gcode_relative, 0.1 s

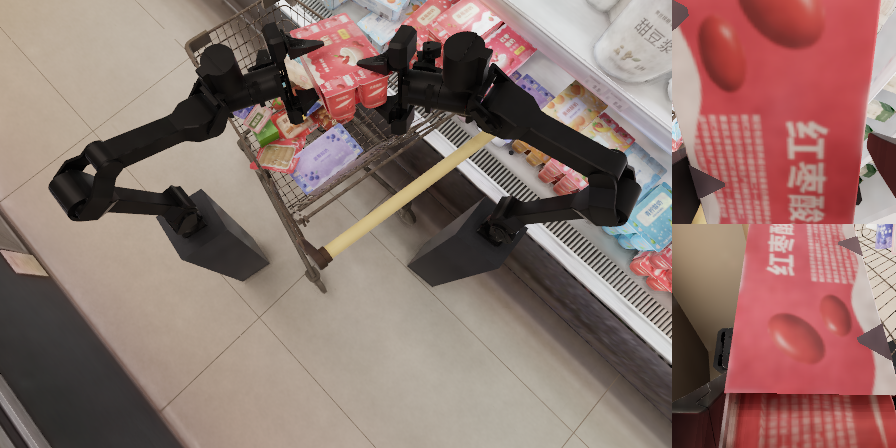R 194 -30 557, 36 89 -29, -34 -17 -93, 59. L 232 51 538, 36 -93 2, 31 14 94, 86. Camera -225 16 1149, 24 0 -97, 3 -100 1

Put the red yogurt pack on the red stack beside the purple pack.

T1 G91 G1 X0.0 Y-0.2 Z-0.5 A0.0 B0.0 C0.0 S48.1
T2 G91 G1 X-1.2 Y5.1 Z0.3 A0.0 B0.0 C0.0 S85.8
